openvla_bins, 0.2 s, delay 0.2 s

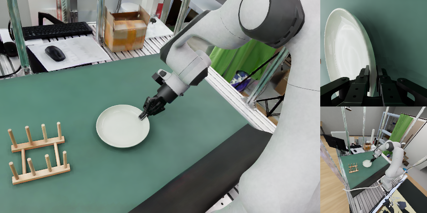R -64 38 913, -71 69 14, 42 26 87, 9. Camera 718, 23 -68 -69

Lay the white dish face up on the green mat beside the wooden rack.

128 129 128 128 128 129 101
